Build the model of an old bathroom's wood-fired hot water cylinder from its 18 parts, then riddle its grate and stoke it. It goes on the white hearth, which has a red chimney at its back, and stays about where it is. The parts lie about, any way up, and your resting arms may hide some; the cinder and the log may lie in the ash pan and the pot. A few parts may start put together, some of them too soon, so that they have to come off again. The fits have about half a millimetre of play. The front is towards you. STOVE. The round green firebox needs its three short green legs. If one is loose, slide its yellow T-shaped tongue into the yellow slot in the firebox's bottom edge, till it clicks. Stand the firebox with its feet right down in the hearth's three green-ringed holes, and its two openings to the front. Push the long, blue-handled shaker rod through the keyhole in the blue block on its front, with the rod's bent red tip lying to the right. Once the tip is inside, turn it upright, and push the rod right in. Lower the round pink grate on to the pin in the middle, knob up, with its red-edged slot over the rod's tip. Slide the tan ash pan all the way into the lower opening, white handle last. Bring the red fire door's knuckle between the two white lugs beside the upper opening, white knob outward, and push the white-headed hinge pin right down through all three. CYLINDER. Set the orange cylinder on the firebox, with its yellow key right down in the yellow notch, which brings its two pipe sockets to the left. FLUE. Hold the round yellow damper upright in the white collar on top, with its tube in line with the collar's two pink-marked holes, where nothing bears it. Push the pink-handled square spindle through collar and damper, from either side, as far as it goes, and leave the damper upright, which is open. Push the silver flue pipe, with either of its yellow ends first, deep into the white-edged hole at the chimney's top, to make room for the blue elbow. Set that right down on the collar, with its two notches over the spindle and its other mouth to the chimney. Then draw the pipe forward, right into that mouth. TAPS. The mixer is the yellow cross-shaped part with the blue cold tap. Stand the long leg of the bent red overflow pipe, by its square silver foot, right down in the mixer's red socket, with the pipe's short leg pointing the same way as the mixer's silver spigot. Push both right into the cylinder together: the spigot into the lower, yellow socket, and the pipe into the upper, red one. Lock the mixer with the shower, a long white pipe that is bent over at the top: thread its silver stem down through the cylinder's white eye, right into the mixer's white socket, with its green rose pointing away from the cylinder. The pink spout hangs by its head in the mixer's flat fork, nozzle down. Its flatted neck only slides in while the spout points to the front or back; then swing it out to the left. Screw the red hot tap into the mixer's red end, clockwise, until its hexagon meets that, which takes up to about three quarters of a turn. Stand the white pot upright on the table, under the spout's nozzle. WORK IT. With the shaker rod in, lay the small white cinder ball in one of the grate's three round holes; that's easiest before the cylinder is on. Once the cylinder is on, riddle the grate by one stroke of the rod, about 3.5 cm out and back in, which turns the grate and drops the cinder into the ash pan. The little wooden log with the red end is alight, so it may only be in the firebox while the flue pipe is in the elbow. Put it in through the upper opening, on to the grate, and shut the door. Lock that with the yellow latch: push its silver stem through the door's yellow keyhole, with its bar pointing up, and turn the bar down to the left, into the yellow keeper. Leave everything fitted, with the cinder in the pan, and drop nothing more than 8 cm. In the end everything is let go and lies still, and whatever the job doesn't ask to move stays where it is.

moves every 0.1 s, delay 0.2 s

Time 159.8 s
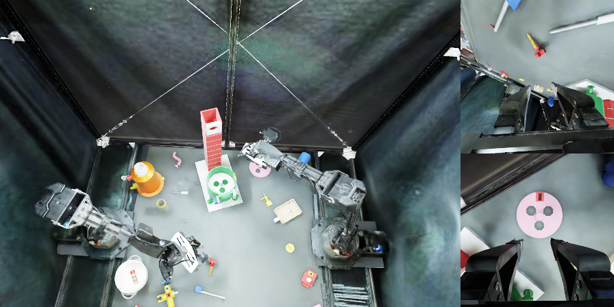C564 R544782379512597519413500550034 L489780285561579506448534578044

R508497510502503501500 L485520476508520504500
R508496510502503500500 L485521477509520505500
R509496509501503500500 L485521476509519505500
R509496509501504500500 L484522476508519505500
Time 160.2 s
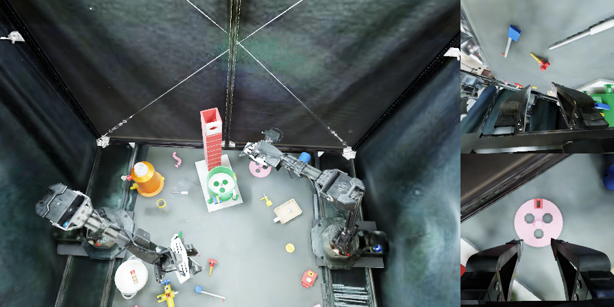C564 R546785381512597520415500552034 L485784276560580499469525592044

R508497509501503500500 L484520476508519504500
R508496509501503500500 L484521477509519504500
R507496509502503500500 L486519478508519504500
R508496509501503500500 L489516480507517503500
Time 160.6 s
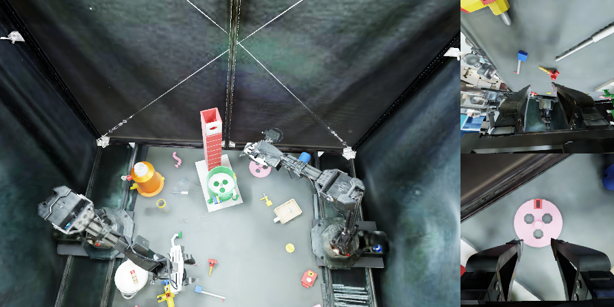C564 R546785381512597520415500552034 L481789268557582493491514599044

R507496509501503501500 L492513484505512503500
R507496509501503501500 L493511487505510503500
R508496509501503500500 L494510489504508502500
R508496509502503500500 L495508490503507502500
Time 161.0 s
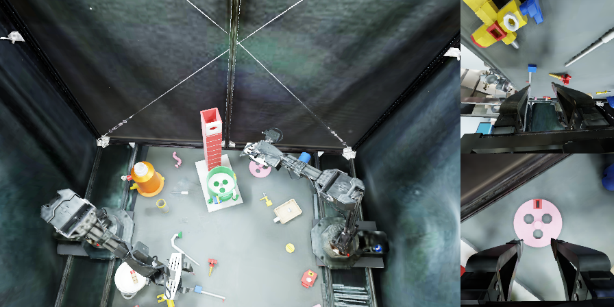C564 R546785381512597520415500552034 L478793261553584489510506599043

R508496510502503500500 L497507491503507501500
R508496509501503500500 L497507492503506501500
R508496509501503501500 L497507491503506501500
R507497508501503501500 L498506493503505501500
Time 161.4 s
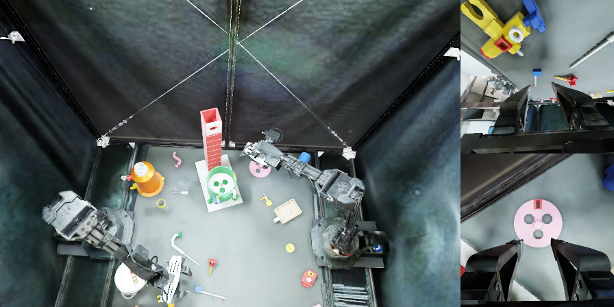C564 R546785381512597520415500552034 L476794258551585488518503598043

R507496509501503501500 L499504498502502501500
R508495509501503500500 L499503501
R509496508501503500500 L499503501
R509496509501503500500 L499503501
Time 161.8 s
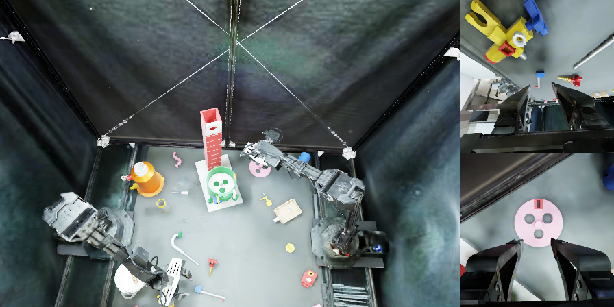C564 R546785381512597520415500552034 L475795257550585487522501598043

R508497509501503500500 L499502501
R508496509501503500500 L499503501
R508496509502503500500 L499503501
R508496509501503500500 L499503501
R508496509501503500500 L499503501
R508496509501503500500 L499503501
R508496509501503501500 L500503501
R507496509502503501500 L499503501
R507496509502503501500
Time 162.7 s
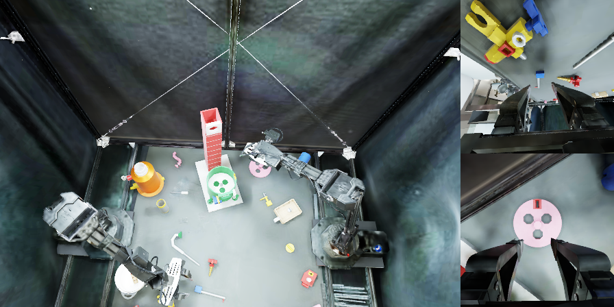C564 R546785381513597520415500552034 L475795257550586488522501598043

R508496509501503500500
R509496509501503500500
R508496508501503500500
R508496509501503500500
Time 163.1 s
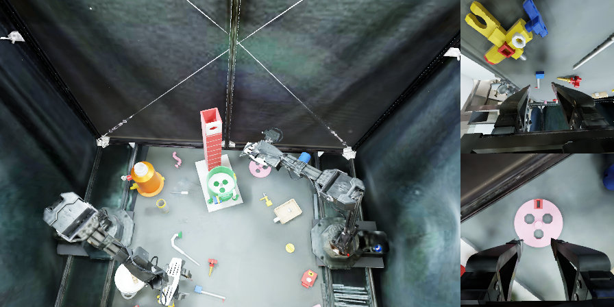C564 R546785381512597520415500552034 L475796257550586488522501598043

R508496509501503500500
R507496509501503500500
R508496510502503501500 L506507499
R508495510502503501500 L510514499
R508495509502503500500 L510513499
R508495509501503500500 L511510500499498499500
R508496509501503500500 L510509501
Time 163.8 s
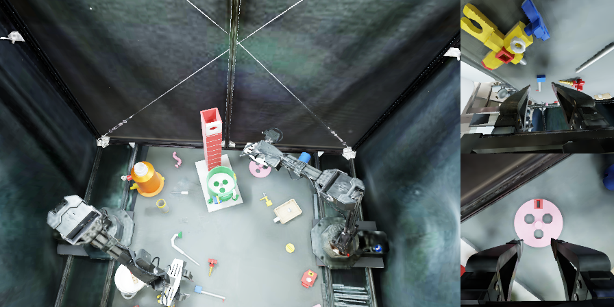C564 R546785381512597521415500552034 L476799256549586488523500597043

R507496509501503500500 L510507501
R507496509501503501500 L509505501
R507496509502503501500 L508505501
R507495509502503501500 L509504501
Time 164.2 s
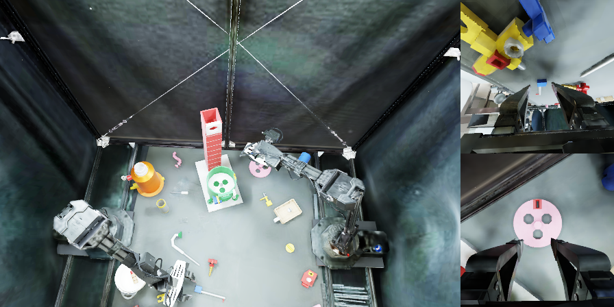C564 R546785381513597520415500552034 L478803256549586488523500597043

R507496509501503500500 L508505501
R508495509501503500500 L505502502
R508496509501503500500 L503499502
R506495509502503501500 L502497502
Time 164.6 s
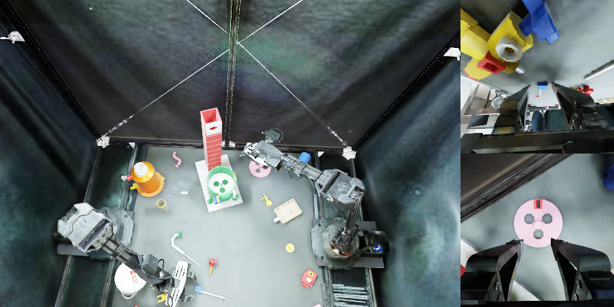C564 R546785381512597520415500552034 L479806255549586488523500597043

R506495509502503501500 L502498502
R507495509501503501500 L502498502
R507496509501503500500 L502498501
R508495509501503500500 L502498502
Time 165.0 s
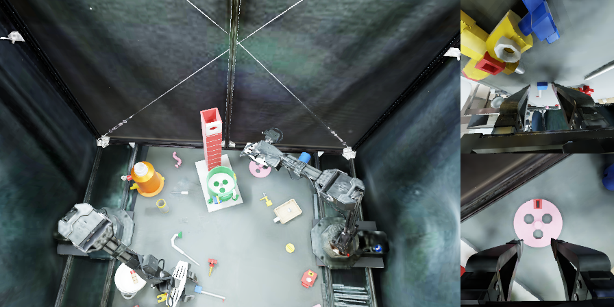C564 R546785381512597520415500552034 L480806255550586488523500597043

R508495509501503500500 L502498502
R507495510502503501500 L502498502
R507495509502503501500 L501498502
R507495510502503501500 L502498502
R508495510502503500500 L501498502
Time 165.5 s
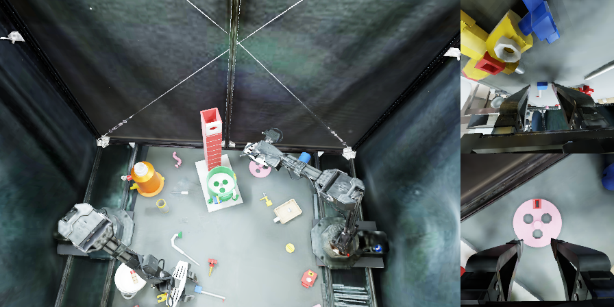C564 R546785381512597520415500552034 L480806255550586488523500597043

R508495509501503500500 L502498501
R508495509501503500500 L502498502
R507495509501503500500 L502498502
R507496509501503501500 L502498502
R507495509502503501500 L502498504
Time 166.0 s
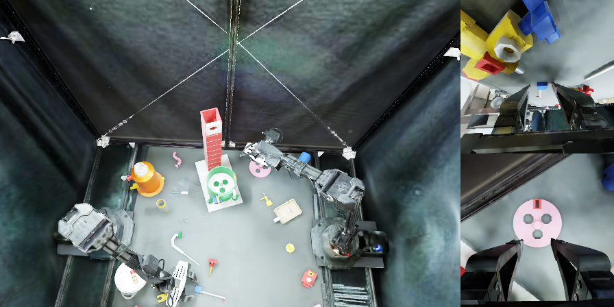C564 R546785381513597520415500552034 L480806255550586488523500597043

R507495509502503501500 L504496504
R507495510502503500500 L504496504
R508495509501503500500 L503496503
R508496509501503500500 L502497501
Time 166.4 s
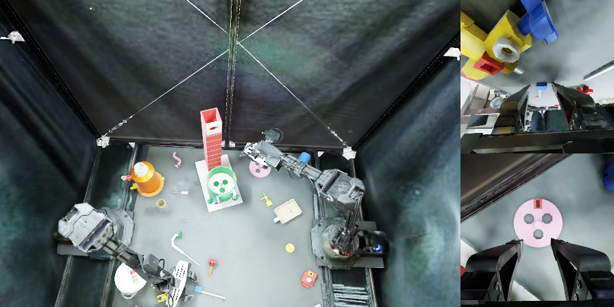C564 R546785381512597520415500552034 L480806256549586488523500597043

R507495510502503501500 L501498499
R507495510502503501500 L502498499
R507495509501503501500 L501498499
R508495509501503500500
